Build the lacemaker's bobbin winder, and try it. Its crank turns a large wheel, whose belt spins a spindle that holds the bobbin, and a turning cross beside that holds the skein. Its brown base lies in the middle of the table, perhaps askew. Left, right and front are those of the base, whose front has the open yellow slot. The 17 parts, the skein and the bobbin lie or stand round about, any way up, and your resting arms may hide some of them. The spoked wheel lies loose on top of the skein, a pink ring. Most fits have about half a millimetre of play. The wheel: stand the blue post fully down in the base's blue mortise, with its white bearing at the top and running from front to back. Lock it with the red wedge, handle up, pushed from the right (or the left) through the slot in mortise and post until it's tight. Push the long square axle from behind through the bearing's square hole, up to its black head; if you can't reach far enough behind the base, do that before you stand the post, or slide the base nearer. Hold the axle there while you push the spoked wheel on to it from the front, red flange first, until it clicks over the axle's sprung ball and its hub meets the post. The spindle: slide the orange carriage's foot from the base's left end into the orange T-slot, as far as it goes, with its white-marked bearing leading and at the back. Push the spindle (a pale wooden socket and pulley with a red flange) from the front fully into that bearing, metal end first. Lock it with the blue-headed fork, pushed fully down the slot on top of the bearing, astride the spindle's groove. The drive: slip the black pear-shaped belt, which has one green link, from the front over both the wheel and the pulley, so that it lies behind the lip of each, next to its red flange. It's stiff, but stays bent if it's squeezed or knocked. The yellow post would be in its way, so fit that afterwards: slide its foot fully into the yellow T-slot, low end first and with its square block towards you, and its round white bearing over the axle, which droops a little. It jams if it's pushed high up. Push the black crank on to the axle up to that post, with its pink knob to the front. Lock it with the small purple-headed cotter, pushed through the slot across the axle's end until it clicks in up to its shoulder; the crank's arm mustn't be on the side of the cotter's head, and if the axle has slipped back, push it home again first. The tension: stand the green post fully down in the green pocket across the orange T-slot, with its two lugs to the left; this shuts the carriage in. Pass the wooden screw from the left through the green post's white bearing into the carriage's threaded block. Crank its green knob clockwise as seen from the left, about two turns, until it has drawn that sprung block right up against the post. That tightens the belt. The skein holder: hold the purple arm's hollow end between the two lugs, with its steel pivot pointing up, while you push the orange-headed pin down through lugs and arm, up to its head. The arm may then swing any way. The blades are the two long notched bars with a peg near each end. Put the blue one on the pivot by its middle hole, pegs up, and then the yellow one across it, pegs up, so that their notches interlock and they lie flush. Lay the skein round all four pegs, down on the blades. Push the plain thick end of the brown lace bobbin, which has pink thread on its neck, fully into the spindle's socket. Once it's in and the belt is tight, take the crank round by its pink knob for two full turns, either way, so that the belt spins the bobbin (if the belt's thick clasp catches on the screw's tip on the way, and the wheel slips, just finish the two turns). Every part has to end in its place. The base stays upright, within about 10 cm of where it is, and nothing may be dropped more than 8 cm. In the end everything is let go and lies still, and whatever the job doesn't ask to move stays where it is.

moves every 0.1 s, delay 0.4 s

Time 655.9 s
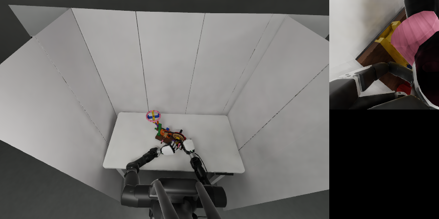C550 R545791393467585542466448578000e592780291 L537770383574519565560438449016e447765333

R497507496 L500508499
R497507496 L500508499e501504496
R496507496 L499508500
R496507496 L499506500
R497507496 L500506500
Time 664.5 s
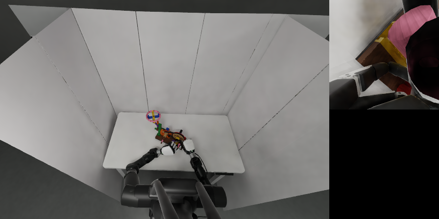C550 R545791393467585542466448578000e592780291 L537770382573519565561439450016e446766331

R496507496 L501497499
R497507496 L501497499
R497507496 L498490501
R496507496 L496483503
R496507496 L496484502
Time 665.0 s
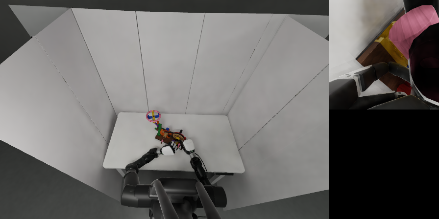C550 R545791393467585542466448578000e592780291 L537770382573520566562439450016e446766331

R496507496 L497486502502500497490e499500499
R497507496 L498487503503499497490
R497507496 L498487503502499496490
R496507496 L498487503502499496490
R496507496 L498487503502499496490
R497507496 L499489502502500497490
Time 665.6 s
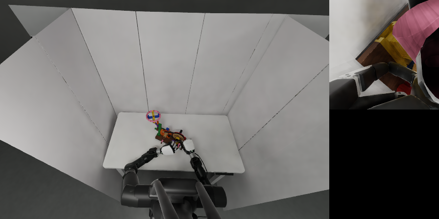C550 R545791393467585542465448578000e592780291 L536769382573523565563440451016e444765331

R497507496 L500491501
R496507496 L500493501
R496507496 L500495500
R496507496 L501495500
R497507496 L501496500
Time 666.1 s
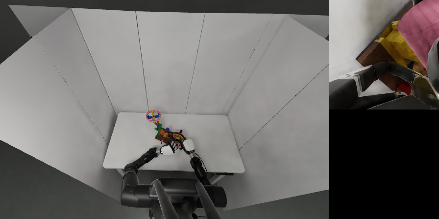C550 R545791393467585542465448578000e592780291 L536769382573522565562439451016e444765331

R497507496 L501496500
R496507496 L501497500
R496507496 L501497500
R496507496 L501497500
R497507496 L501497500
R497507496 L501498500
R497507496
R496507496 L505504497
R496507496 L508509495
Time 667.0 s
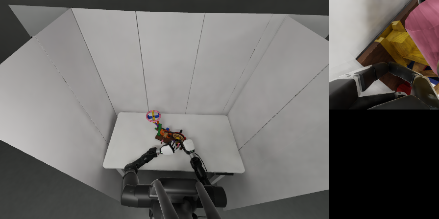C550 R545791393467585542465448578000e592780291 L535768383573521565562439450016e444765331

R497507496 L508513495
R497507496 L507516496
R496507496 L506514497
R496507496 L505516498e510508493
R496507496 L504517498498500502490e510508493
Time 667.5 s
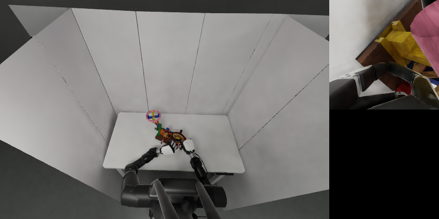C550 R545791393467585542465448578000e592780291 L536768383573519566561439450016e445766330

R497507496 L503516499497500502490
R497507496 L501517498497501502490
R497507496 L500520497497501503490
R496507496 L498521498498501503490
R496507496 L497522498498501503490
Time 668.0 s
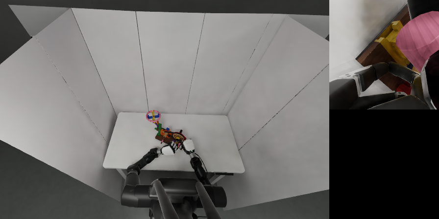C550 R545791393467585542465448578000e592780291 L537769383573516567560439449016e448767330

R497507496 L497523498498501503490
R497507496 L498522498497501503490
R496507496 L497522498497501503490
R496507496 L497522498497501503490
R496507496 L497522498497501503490
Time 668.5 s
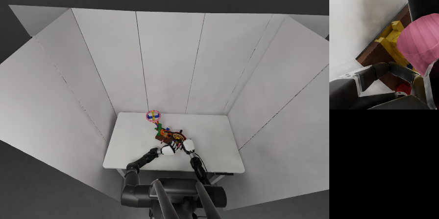C550 R545791393467585542465448578000e592780291 L537769383573516567560439449016e447765332

R497507496 L497522498497501503490
R497507496 L497522498497501503490
R497507496 L497522498497501503490
R496507496 L497520498497501502490
R496507496 L497520499497501502490
R497507496 L497520498497501502490
R497507496 L497520498497501502490
R497507496 L497519499498501502490
R496507496 L497519499498501502490
R496507496 L497519499498501502490
R496507496 L497519499498501502490
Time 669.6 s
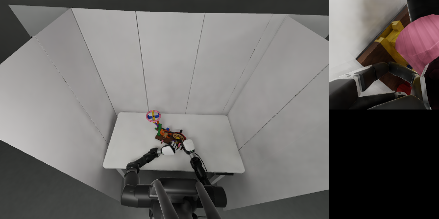C550 R545791393467585542465448578000e592780291 L537769383573516567560439448016e447765333

R497507496 L497519499498501502490
R497507496 L497519499498500502490
R497507496 L497519499498501502490
R496507496 L497519499498500502490
R496507496 L497519499498501502490
R497507496 L497519499498500502490
R497507496 L500511496497499503490
R496507496 L504503494497499503490
R496507496 L503509494496499503490
R497507496 L501516495497501503490
R497507496 L501516495498501503490e507511489
R496507496 L501517496498501503490e508512488
R496507496 L500519497496500502490
R496507496 L500521497496500502490
R497507496 L497523498496500502490
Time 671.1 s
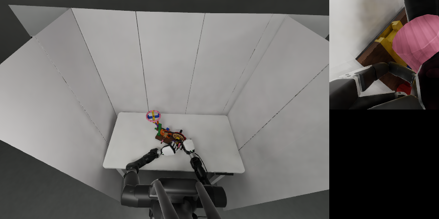C550 R545791393467585542465448578000e592780291 L537769383572517568562439450016e447765332

R497507496 L495524499496500502490
R497507496 L500500500500500500490
R496507496 L500500500500500500490
R496507496 L503503498
R496507496 L503500500
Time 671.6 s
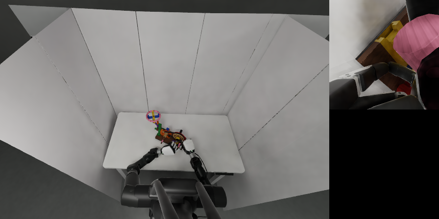C550 R545791393467585542465448578000e592780291 L537769383573516567561440448016e448767330

R497507496 L502500500
R497507496
R497507496
R496507496 L497494502
R496507496 L492488503
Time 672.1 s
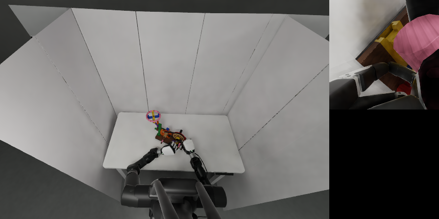C550 R545791393467585542465448578000e592780291 L537769383572516567561439449016e448767330

R496507496 L492490503
R497507496 L494493502
R497507496 L497495502
R497507496 L497495502
R496507496 L497495502
R496507496 L497496502
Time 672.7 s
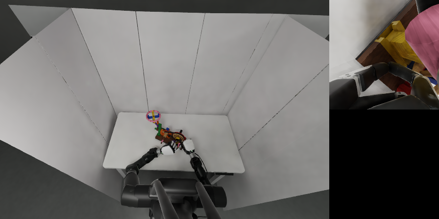C550 R545791393467585542465448578000e592780291 L536768383572518567562439450016e446767330

R496507496 L498496501
R497507496 L498497501
R497507496 L499498501
R497507496
R496507496
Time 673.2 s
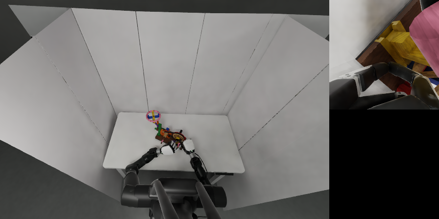C550 R545791393467585542465448578000e592780291 L536768383572518567561439450016e446766330

R496507496
R497507496
R497507496 L504503498
R496507496 L508507496
R496507496 L509511496
R497507496 L508513496
R497507496 L507515497e512508493
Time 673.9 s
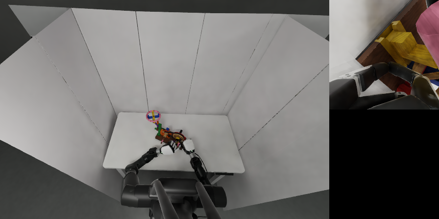C550 R545791393467585542465448578000e592780291 L535767383572517567561439449016e446766330

R497507496 L506515498e508504497
R496507496 L505513498
R496507496 L504516497
R497507496 L502519497
R497507496 L500500500500500500490
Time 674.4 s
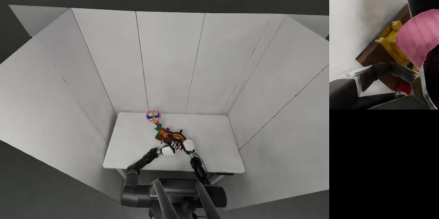C550 R545791393467585542465448578000e592780291 L537769383572515568561440448016e448767330

R496507496 L500500500500500500490
R496507496 L503502499
R497507496 L503501499
R497507496 L503501499
R497507496 L502502499
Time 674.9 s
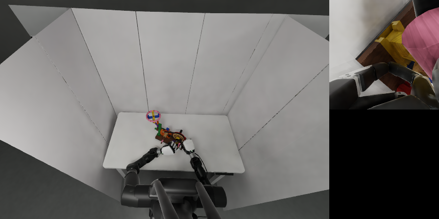C550 R545791393467585542465448578000e592780291 L537768383573515567561440448016e447766331

R496507496 L502502500
R496507496 L496497501
R497507496 L491492502
R497507496 L492493502
R497507496 L496496501
R496507496 Le500503497
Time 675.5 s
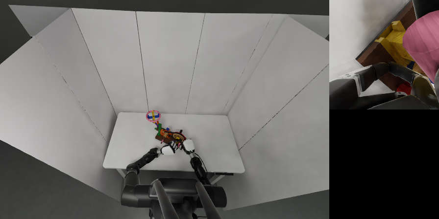C550 R545791393467585542465448578000e592780291 L537768383572515568561439449016e447766331

R496507496
R497507496
R497507496
R496507496
R496507496
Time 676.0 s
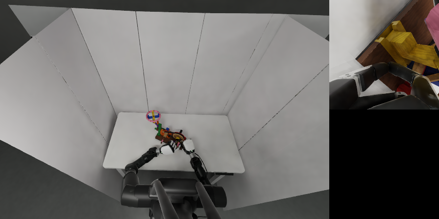C550 R545791393467585542465448578000e592780291 L535766383572516567561440449016e445766331

R497507496
R497507496
R497507496
R496507496
R496507496
R496507496 L501500500500499500525
R497507496 L503501501499499500525
R497507496 L502501501499499500514
R497507496 L500505503499499501505
R496507496 L499505503
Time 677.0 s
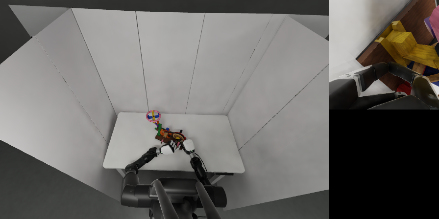C550 R545791393467585542465448578000e592780291 L535766383572516568561439449017e445766330

R496507496 L499505503e503503497
R497507496 L499505503e502503497
R497507496 L498506503
R496507496 L499506501
R496507496 L499504501
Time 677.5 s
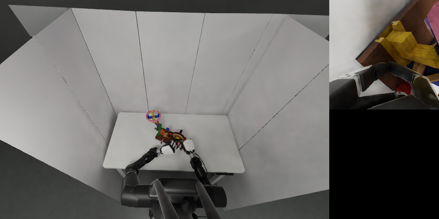C550 R545791393467585542465448578000e592780291 L536764383572514568560439448031e446767330

R497507496 L499503501
R497507496
R496507496
R496507496
R497507496
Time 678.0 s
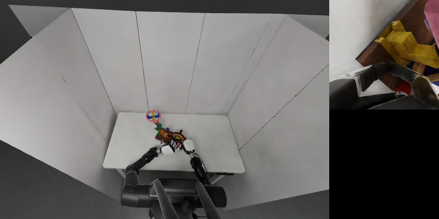C550 R545791393467585542465448578000e592780291 L536765384572514568561439449031e446767330

R497507496
R497507496
R497507496
R496507496
R498503495498499500500
R501498495499500500500
R505491491
R508483488501500501500
R512476487504497506500
R513471488506494510500
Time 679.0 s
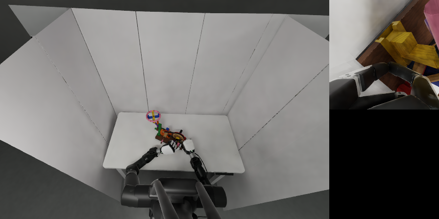C550 R545791392467585541465448578000e592780290 L536765384572515568561439449031e446767329

R517476489508488513500
R517482489508483517500
R520491490505482516500
R519494491503483515500e543474519
R515491494503486512500e549464531
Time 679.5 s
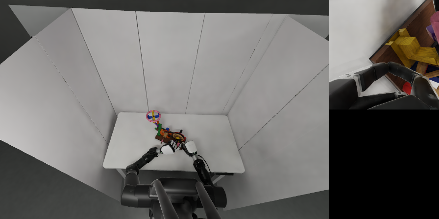C550 R546786385455581538463445575000e599778286 L536765384572515568561439449031e446767329

R512493495502487507500
R508493495501488504500
R506492496500490503500
R504490498499492502500
R502490498499492502500
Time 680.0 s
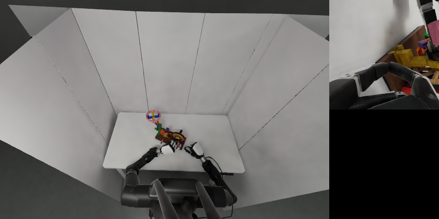C550 R552783378425561525463430561000e618767291 L536765384572515568561439449031e446767329

R501487497498493503500e509460542
R500488497497494502500
R500487497493496502500
R499487497489497501500
R497487497483501499500
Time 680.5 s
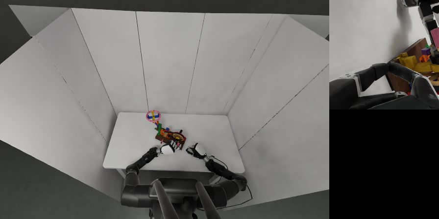C550 R555783374418557512461431560000e631747310 L536765384572515568561439449031e446767329

R496488498478505498500
R493488500476510497500
R490487503475513497500
R484486505476513497500e502484506
R481485507478514498500e496489512
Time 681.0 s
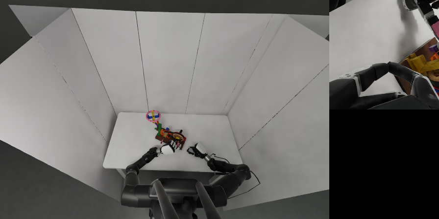C550 R557783373418558498461448576000e634733321 L536765384572515568561439449031e446767329

R479484512481515498500
R479486514483515498500
R475485517485514498500
R474487519486513498500e471489538
R473489522488513498500e466487540
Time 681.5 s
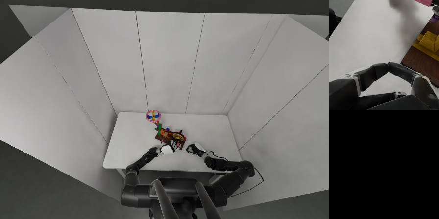C550 R555785375421561492485494599000e635725324 L536765384572515568561439449031e446767329

R474491526490512497500
R478496523494508498500
R482498519497505499500
R489501510498503499500e481487518
R493501503e486485514
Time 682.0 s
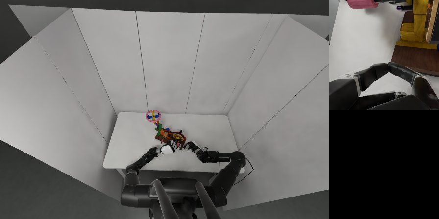C550 R549786382421561494515529595000e626722338 L536765384572515568561439449031e446767329

R496498501
R497495501
R497494501
R496494501
R497495501
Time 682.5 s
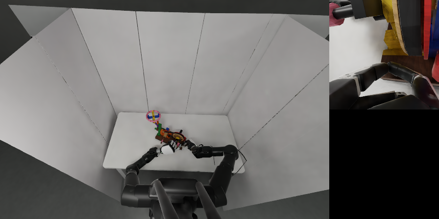C550 R544789387422562496522535591000e617719347 L536765384572515568561439449031e446767329

R497495500
R497496500
R498497500
R498498500
hold
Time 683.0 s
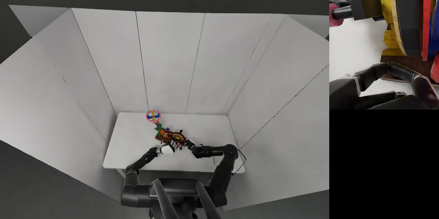C550 R544788388422563496523534591000e616718347 L536765384572515568561439449031e446767329

hold
R500502500
R500504500
R500508499
R501510497e492492507
R502509497e490486509
R503507498499499498500
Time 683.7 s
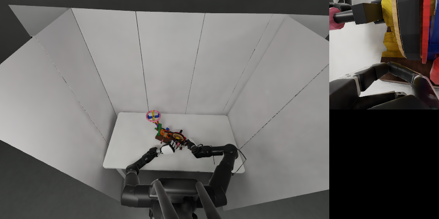C550 R543788388422562496522534591000e616717348 L536765384572515568561439449031e446767329

R503507498498499498500
R504508497497500498500
R504508497e491491507
R504509496e490490508
R505511495498499497500
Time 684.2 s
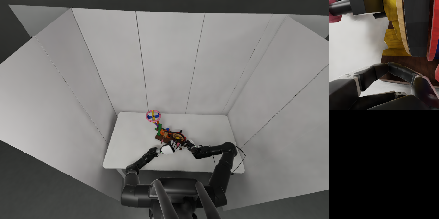C550 R543790387421562496522534592000e613715350 L536765384572515568561439449031e446767329

R504511495498499497500
R504511495497499498500
R504511495497500498500
R505511494497500498500
R505511494497500498500
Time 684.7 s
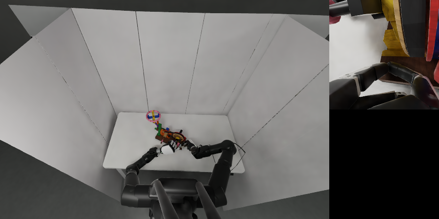C550 R543790388421561496522534591000e611712352 L536765384572515568561439449031e446767329

R505511494497500498500
R505511494497500498500
R505511494497500498500
R505511494497500498500
R505511494497500498500
R505511494497500498500
R505511494497500497500
R505511494497500498500
R505511494498500498500 L500501499496501503500
R505511494498499498500 L500501498492502506500
R505511494497500498500 L498501496485503511500
R505511494497500498500 L497502495480503515500
R505511494497500498500 L497498494485504513500
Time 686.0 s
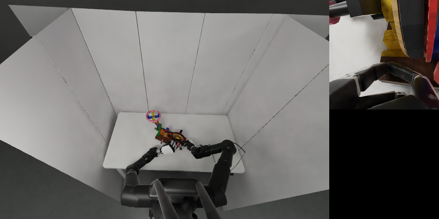C550 R543790388421561496522534591000e611712352 L536766384572516568561439450031e446767330

R505511494497500498500 L497496495490503509500
R505511494497500498500 L498498498496502505500
R505511494497500498500 L498499499
R505510494497500498500
R505511494497500498500
